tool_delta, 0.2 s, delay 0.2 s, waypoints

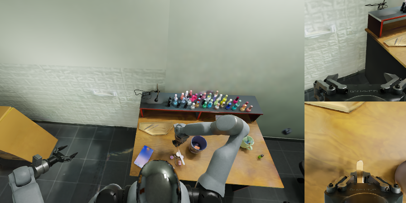R 169 1192 468, 0 100 3, 96 0 27, 14. L -587 988 376, 39 57 72, 88 0 -47, 102. Camera 1272, -2 78 62, 100 3 0

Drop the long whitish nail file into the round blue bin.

R499526422502529490486
